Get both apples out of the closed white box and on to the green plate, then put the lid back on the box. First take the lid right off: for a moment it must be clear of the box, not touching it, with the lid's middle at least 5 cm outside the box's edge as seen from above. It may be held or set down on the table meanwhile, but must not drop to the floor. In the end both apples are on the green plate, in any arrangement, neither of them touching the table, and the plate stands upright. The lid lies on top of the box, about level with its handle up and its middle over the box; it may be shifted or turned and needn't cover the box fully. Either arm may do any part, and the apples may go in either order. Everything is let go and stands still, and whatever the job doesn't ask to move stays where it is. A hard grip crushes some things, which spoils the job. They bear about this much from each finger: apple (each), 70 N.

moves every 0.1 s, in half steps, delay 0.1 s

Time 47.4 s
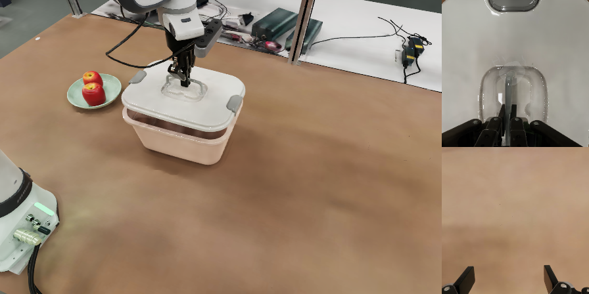C551 R677565377503600506594499465088e630520266 L481631413499600501464500407008e389518348

L490504483
L490502483
L490502483
L490502485
L491498489
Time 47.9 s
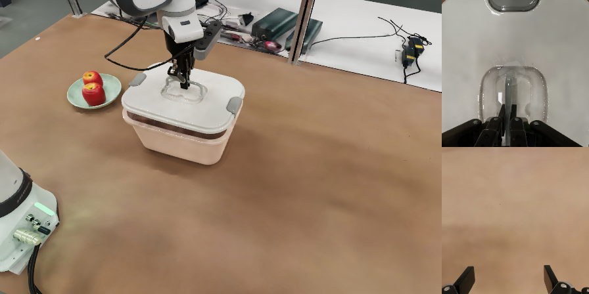C551 R677565377503600506594499465088e630520266 L480633412499600500465500406008e389517348

L493496493
L494494497
L498496500
hold
hold
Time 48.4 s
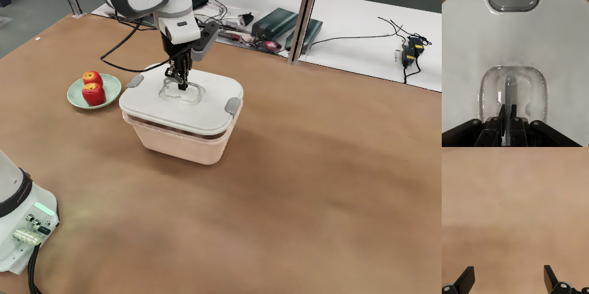C551 R677565377503600506594499465088e630520266 L479632410500600501465501406008e387517346

L502504502
L502504502
L502504502
L502502502
L504502500
L504502500
L504502500
L504502502
L502502502
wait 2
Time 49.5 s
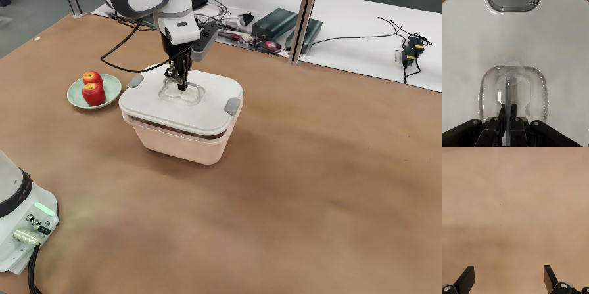C551 R677565377503600506594499465088e630520266 L479632410499600501466501406008e387517346

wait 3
L500506500
L498516498
L498524498
L496530498
L494530497
L492530497
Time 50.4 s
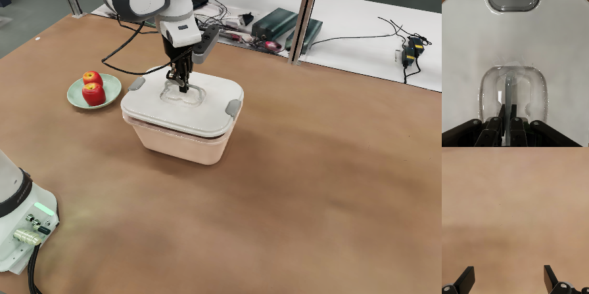C551 R677565377503600506594499465088e630520266 L480635410500600500466500406008e388517347

L492522499
L490518499
L490510499
L490508499
L490506499
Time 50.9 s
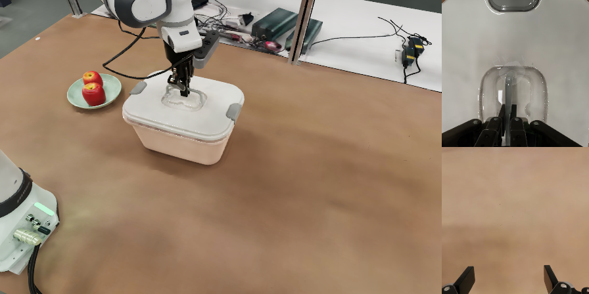C551 R677565377503600506594499465088e630520266 L480638410500600499466499406008e389518349

L488506499
L488506499504500502533
L488506499504500502533
L488506499504500502533
L488506499502500502524
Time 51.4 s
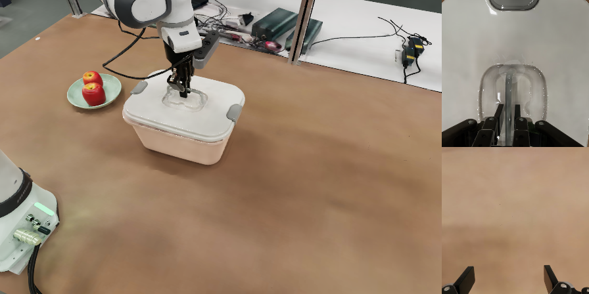C551 R677565377503600506594499465088e630520266 L480638410500600500465500406022e389518349

L492502499502500502515
L494500499502498502506
L496470500
L498444500
L498408498
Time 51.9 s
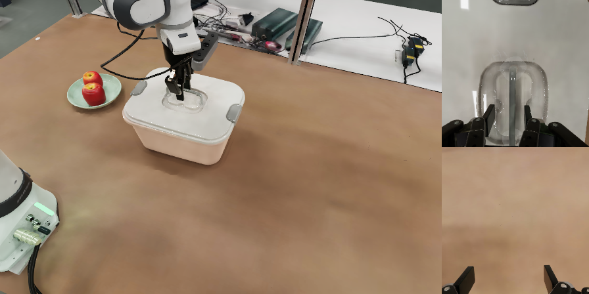C551 R677565377503600506594499465088e630520266 L479638411500600501465501406042e389518348

L497382494
L499388492
L503406490494500499500
L503444488490502499500
L503474488488502501500
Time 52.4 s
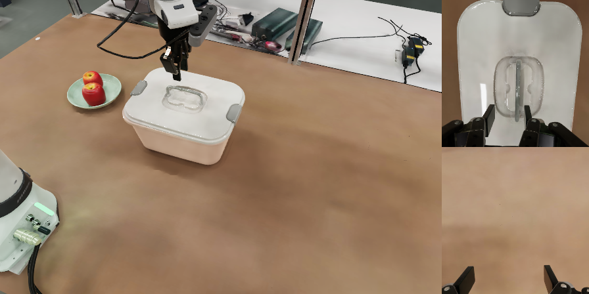C551 R677565377503600506594499465088e630520266 L478621412500600506467505406042e384516341

L503492488488504501500
L505496489488504501500
L507496489488504501500
L507496489488504501500
L509496493490504501500
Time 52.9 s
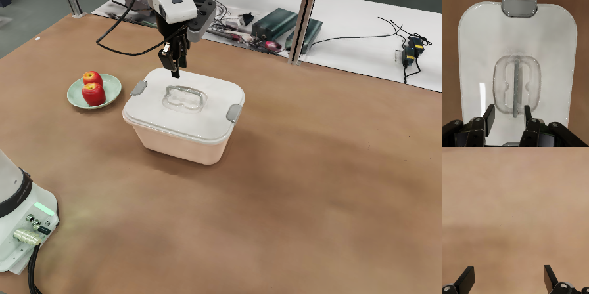C551 R677565377503600506594499465088e630520266 L478619411499600504467503406042e383516340

L510498497494502499500
L508500499
L506502499
hold
hold
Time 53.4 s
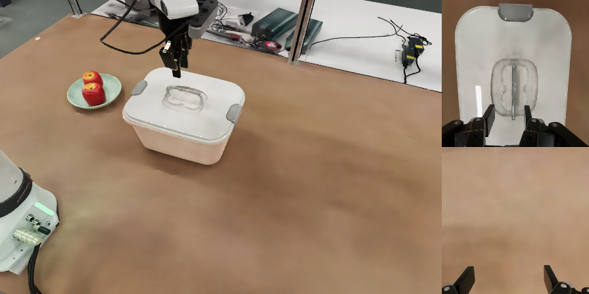C551 R677565377503600506594499465088e630520266 L479619410499600500465500406042e384516341

hold
hold
hold
hold
hold
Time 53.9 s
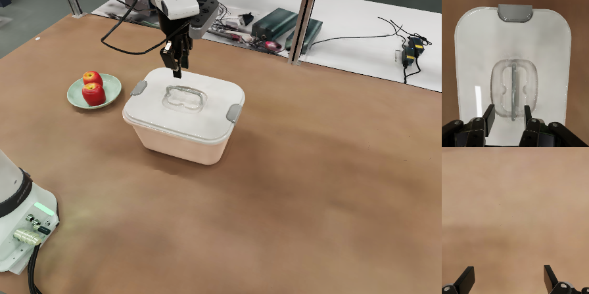C551 R677565377503600506594499465088e630520266 L479619410499600500465500406042e384516342

hold
hold
hold
hold
hold
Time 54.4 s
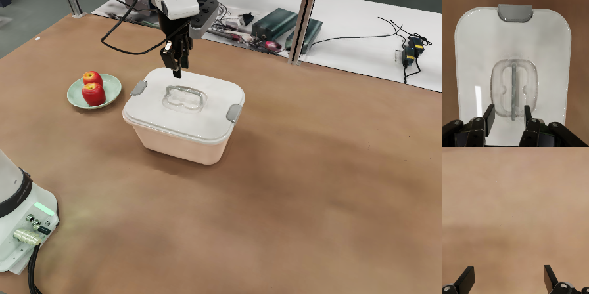C551 R677565377503600506594499465088e630520266 L479619410499600500465500406042e384516342

hold
hold
hold
hold
hold
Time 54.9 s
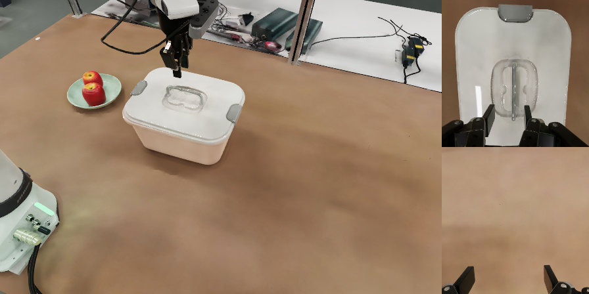C551 R677565377503600506594499465088e630520266 L479619410500600500465500406042e384516341

done
